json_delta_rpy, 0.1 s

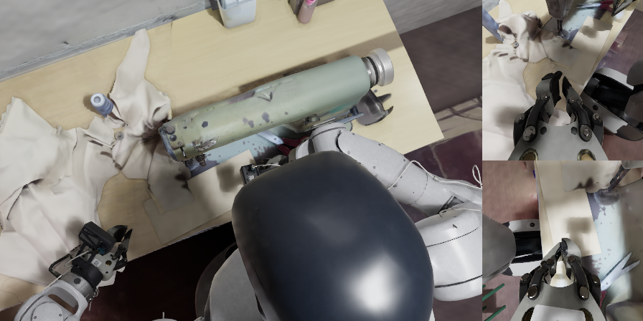R 250 -6 57, 3 71 -70, 99 -10 -6, 0. L 241 302 105, 50 -68 -53, -81 -59 0, 0. Camera 139 64 1173, 16 -6 -99, -35 -94 0

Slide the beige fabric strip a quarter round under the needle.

{"right": {"position": {"x": 0.7, "y": 5.0, "z": -1.2}, "rotation": {"roll": -0.1, "pitch": -0.1, "yaw": 0.2}}, "left": {"position": {"x": -0.9, "y": -2.1, "z": -1.7}}}
